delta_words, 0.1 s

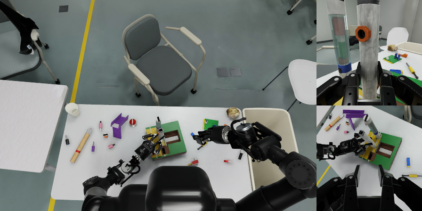R 180 993 289, -56 80 21, 73 36 58, 37. L 11 1231 359, 72 0 69, 69 0 -72, 29. Camera 1372, 0 91 41, 100 0 0

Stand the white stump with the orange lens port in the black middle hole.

R right 0 close 1 L down 6 away 1 tipaway 0 close 29
